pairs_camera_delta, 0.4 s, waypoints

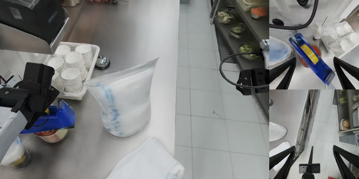R 358 -14 628, -3 13 99, 100 -7 4, 98. L -324 48 687, -43 7 90, 54 -78 32, 98. Camera 805, 0 -61 -80

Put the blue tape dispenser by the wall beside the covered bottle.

L: position x=-4 y=+2 z=+0 rotation rx=-0.6 ry=-1.7 rz=+0.0
